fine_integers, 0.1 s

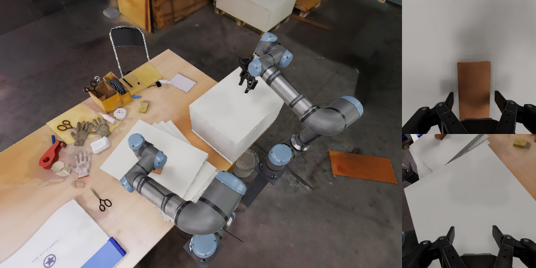R 394 -426 386, 5 39 -92, 87 -46 -15, 76. L 497 240 180, 0 -4 -100, -47 88 -4, 81. Camera -55 401 1351, 36 -38 -85, -72 -69 0
39372,-42555,38581,-24168,-14117,-3510,7587,49686,24007,17972,7591,-30401,655,8138

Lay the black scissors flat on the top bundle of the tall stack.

39376,-42550,38577,-24168,-14114,-3508,7572,51031,26878,22893,7007,-30602,603,7381
